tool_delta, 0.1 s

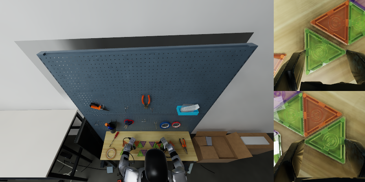R 232 1213 325, -26 91 32, 86 7 50, 59. L -85 1213 332, 26 92 30, 86 -7 -51, 59. Camera 1237, -3 73 69, 100 4 0

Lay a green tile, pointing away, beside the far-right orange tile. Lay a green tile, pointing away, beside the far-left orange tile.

R497503506499500500494 L501503508500500500494
